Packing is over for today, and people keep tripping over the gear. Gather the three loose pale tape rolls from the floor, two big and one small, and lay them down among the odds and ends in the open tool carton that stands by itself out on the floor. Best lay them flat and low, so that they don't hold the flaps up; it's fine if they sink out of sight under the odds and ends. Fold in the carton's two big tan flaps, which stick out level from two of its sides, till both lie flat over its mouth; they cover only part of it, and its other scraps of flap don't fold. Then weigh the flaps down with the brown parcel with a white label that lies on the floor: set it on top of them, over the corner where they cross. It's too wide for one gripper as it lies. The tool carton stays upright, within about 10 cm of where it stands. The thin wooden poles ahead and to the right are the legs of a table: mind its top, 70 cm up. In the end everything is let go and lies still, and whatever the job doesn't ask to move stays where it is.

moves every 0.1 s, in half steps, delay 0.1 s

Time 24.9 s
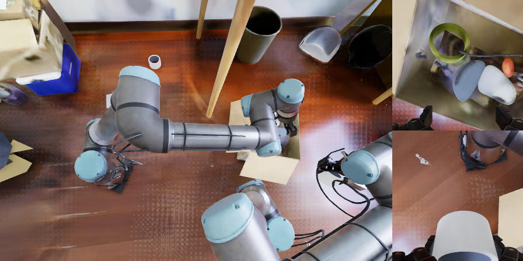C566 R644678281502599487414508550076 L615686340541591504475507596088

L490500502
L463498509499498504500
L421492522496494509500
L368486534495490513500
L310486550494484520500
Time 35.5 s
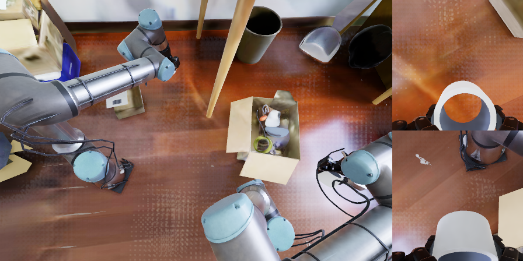C566 R644678281502599487414508550076 L478691421513597519409504542077

L578400368515514491490
L561420396513512493490
L562418394513512493490
L564416389513512493490
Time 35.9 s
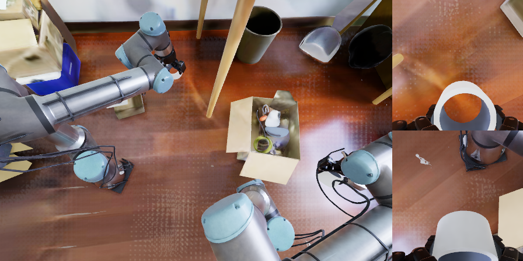C566 R644678281502599487414508550076 L488679406518595524412505547077

L572408380515514491490
L576400369515514491490
L559422396511512492490
L560420394511512492490
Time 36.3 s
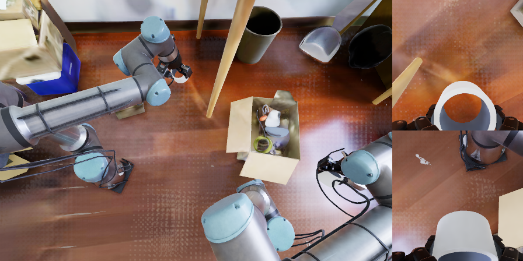C566 R644678281502599487414508550076 L495669394522594528414505551077

L562416390513512493490
L570408380515514491490
L578398368516514491490
L561418396513512491490
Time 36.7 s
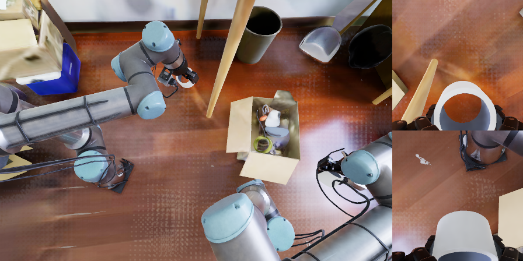C566 R644678281502599487414508550076 L503660381526591531417504556077

L562416394513512491490
L562414392513512491490
L550430415509510494490
L537448438507506495490
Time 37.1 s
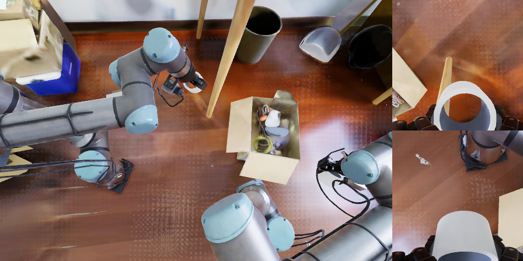C566 R644678281502599487414508550076 L511650368530589535420504560077

L521468463504504497490
L510482480
L504490489
L501492494
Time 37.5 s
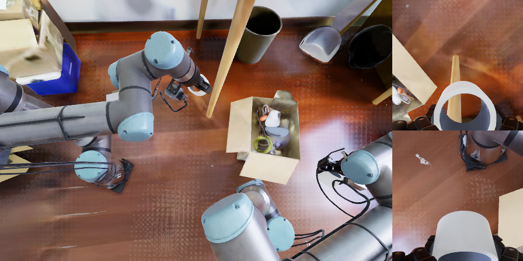C566 R644678281502599487414508550076 L514645362532588536421503562077

L501494496
L500496498
hold
hold
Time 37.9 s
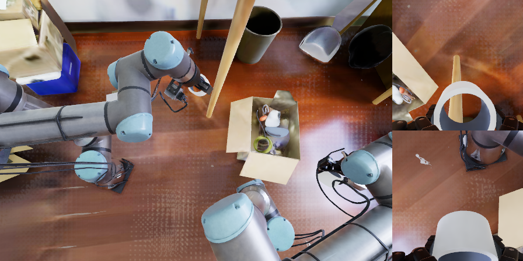C566 R644678281502599487414508550076 L514644362533587536422503562077

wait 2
L508500500
L531496500498502502490
L565492497497504505490
L609490495493508507490
L653490492492512510490
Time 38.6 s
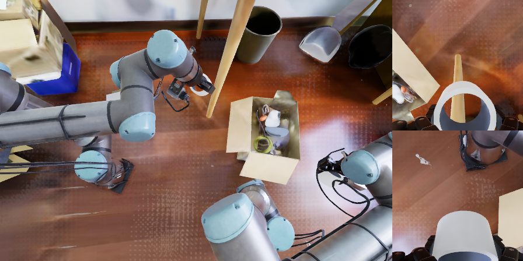C566 R644678281502599487414508550076 L519643362532588535422503563077

L697498487490516510490
L736510486486518513490
L766532482485520515490
L711532484488516513490
